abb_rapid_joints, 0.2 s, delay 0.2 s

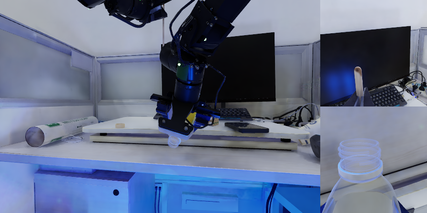R joints 33 111 76 -22 15 -130, 425 -73 74, 54 7 -84, 28 92 26, 58. L joints -30 110 98 23 12 0, 510 -36 411, 73 -67 16, -68 -74 0, 4. Camera -27 -11 145, 100 -2 -3, -2 -100 -1
T_ROB_R: MoveAbsJ [33.2,110.9,75.9,-21.5,14.6,-130.0], vmax, fine, tool0;
T_ROB_R: g_MoveTo 57.7;
T_ROB_L: MoveAbsJ [-29.7,109.7,98.2,23.5,11.6,0.2], vmax, fine, tool0;
T_ROB_L: g_MoveTo 4.5;

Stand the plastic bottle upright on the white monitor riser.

T_ROB_R: MoveAbsJ [32.5,110.2,76.4,-22.2,12.9,-127.9], vmax, fine, tool0;
T_ROB_R: g_MoveTo 50.8;
T_ROB_L: g_MoveTo 0.0;
